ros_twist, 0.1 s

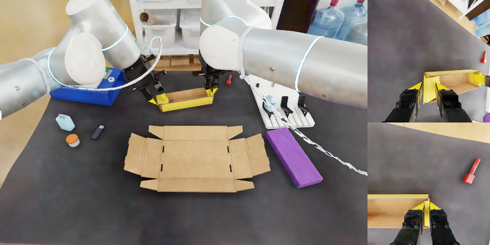R 821 -61 31, 0 2 -100, 21 -98 -2, 9. L 779 119 39, 8 -39 -92, 20 -90 40, 26. Camera 173 35 595, 67 0 -75, -1 -100 -1

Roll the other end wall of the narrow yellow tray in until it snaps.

right_twist: {linear: {x: 0.000, y: 0.000, z: 0.000}, angular: {x: 0.00, y: 0.00, z: 0.00}}
right_gripper: {position: 0.000}
left_twist: {linear: {x: 0.004, y: -0.001, z: -0.003}, angular: {x: 0.01, y: 0.00, z: 0.06}}
left_gripper: {position: 0.027}
